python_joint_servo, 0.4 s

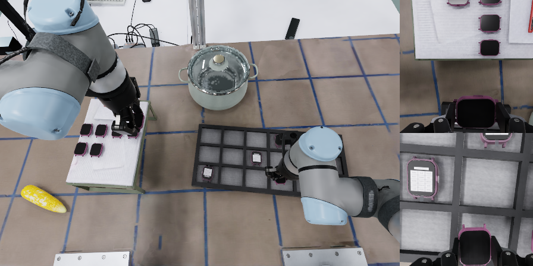R joints 86 -97 141 -135 -90 -2, 339 -262 66, 0 0 -100, -3 -100 0, 38. L joints -99 -87 -97 -86 90 -95, 445 159 317, 0 0 -100, 100 -8 0, 51. Camera 178 -25 813, 41 4 -91, -2 -100 -5
right.servo_j([1.501, -1.693, 2.461, -2.351, -1.573, -0.031])
right.gripper.move(0.038)
left.servo_j([-1.735, -1.520, -1.692, -1.493, 1.572, -1.659])
left.gripper.move(0.051)

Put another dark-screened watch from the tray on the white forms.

right.servo_j([1.730, -1.669, 2.206, -2.122, -1.578, 0.198])
right.gripper.move(0.019)
left.gripper.move(0.019)
